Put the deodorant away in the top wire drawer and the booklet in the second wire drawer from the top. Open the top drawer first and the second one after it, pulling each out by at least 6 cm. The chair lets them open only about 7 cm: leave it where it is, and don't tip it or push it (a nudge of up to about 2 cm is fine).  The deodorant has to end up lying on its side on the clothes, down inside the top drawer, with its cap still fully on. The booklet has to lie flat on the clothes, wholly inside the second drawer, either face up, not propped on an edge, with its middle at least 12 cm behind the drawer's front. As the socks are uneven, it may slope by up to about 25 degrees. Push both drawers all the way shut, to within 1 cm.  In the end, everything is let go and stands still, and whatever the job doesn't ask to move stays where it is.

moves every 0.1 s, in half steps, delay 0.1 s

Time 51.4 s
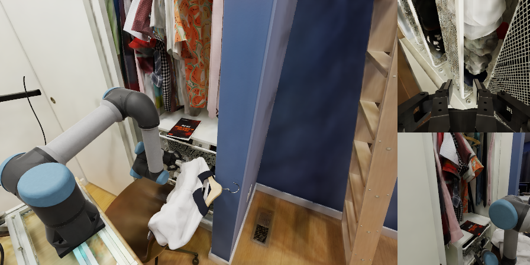C534 R475715475577561519535435567032

R498518501
R498518499
R498518499
R498516499
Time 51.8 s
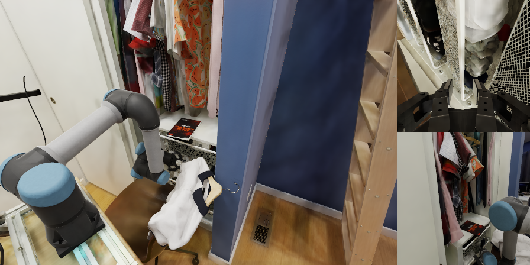C534 R476717476577561519535435567032

R498514499
R496514499
R496516499
R496514499
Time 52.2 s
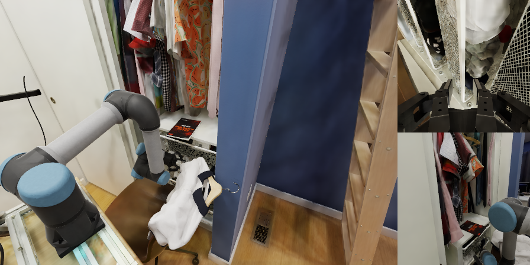C534 R476718477577561519535435567032

R496514499
R496514499
R496514499
R496514499
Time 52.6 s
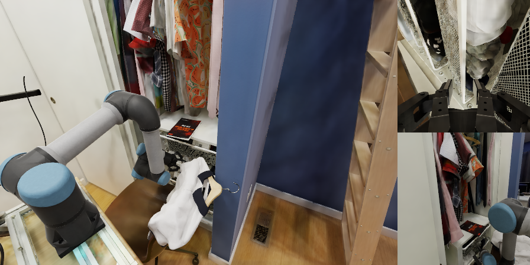C534 R476719477577561519535435567032

R496514499
R496514499
R496514499
R496512499
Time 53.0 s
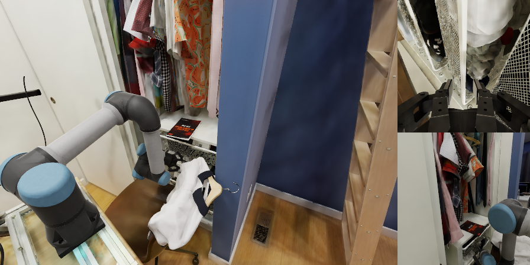C534 R477720478577561519535435567032

R496512499
R495510496
R495510496
R495508496
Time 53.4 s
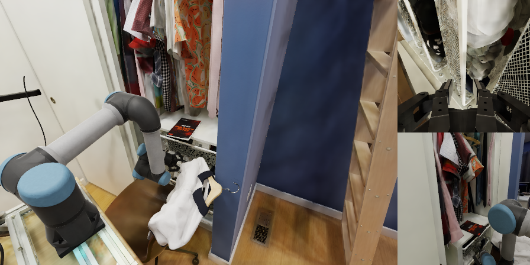C534 R477720478577561519535435567032

R495508496
R495506496
R497504497
hold
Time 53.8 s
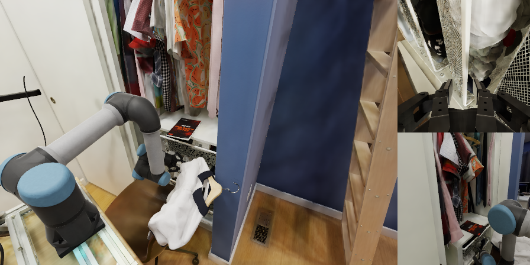C534 R476721478577561518535435568032

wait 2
R502510507
R506518514
R509526519
R508520515
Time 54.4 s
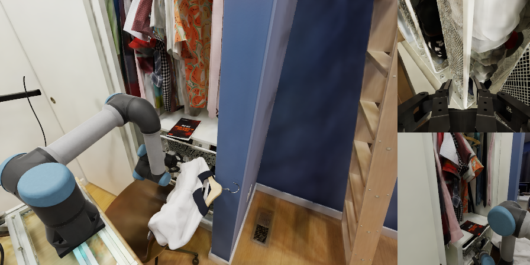C534 R477723479577561518535436568032

R508520515
R510520517
R510526522
R510520517
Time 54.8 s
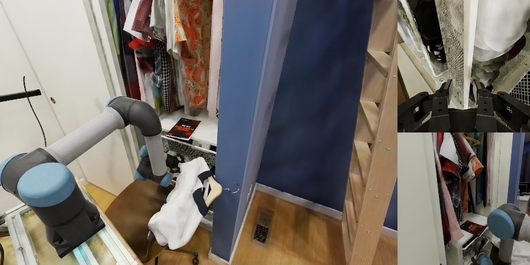C534 R478727482577561518535436568032

R500516500
R492510483
R492508483
R491504481
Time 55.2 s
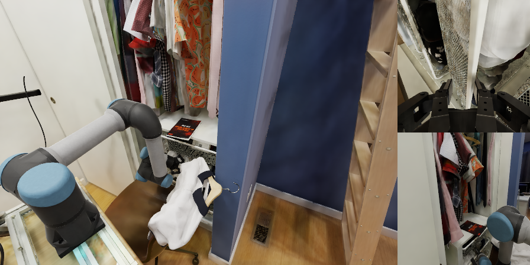C534 R478730482577561518535435568032

R490502478
R486502471
R488502476
R490502476
